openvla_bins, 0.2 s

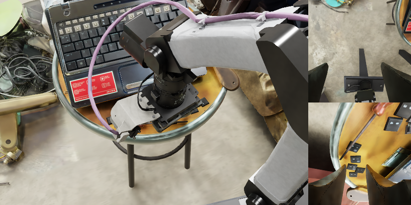R 53 12 784, -3 47 88, -58 -73 37, 31. L -361 -84 503, -13 4 99, 97 -22 13, 87. Camera 713, 0 -50 -87

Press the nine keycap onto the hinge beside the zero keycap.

128 128 128 128 128 128 93 128 128 128 128 128 128 255
